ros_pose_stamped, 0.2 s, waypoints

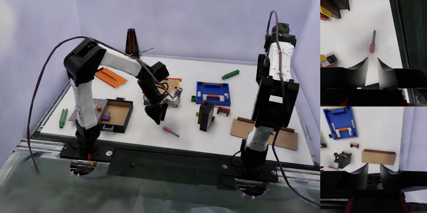R 250 -350 227, 55 -7 -83, -10 -99 2, 37. L 181 44 53, -20 -53 -82, -94 35 0, 27. Camera -714 -79 863, 77 11 -63, 14 -99 0
right_pose: {position: {x: 0.2496, y: -0.3500, z: 0.2267}, orientation: {x: 0.957, y: -0.044, z: 0.287, w: 0.025}}
right_gripper: {position: 0.0374}
left_pose: {position: {x: 0.1808, y: 0.0436, z: 0.0532}, orientation: {x: 0.547, y: -0.783, z: 0.169, w: 0.243}}
left_gripper: {position: 0.0270}

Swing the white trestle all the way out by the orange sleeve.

right_pose: {position: {x: 0.2426, y: -0.3218, z: 0.2253}, orientation: {x: 0.970, y: 0.055, z: 0.237, w: 0.025}}
right_gripper: {position: 0.0383}
left_pose: {position: {x: 0.1873, y: 0.0584, z: 0.0718}, orientation: {x: 0.638, y: -0.706, z: 0.208, w: 0.227}}
left_gripper: {position: 0.0267}
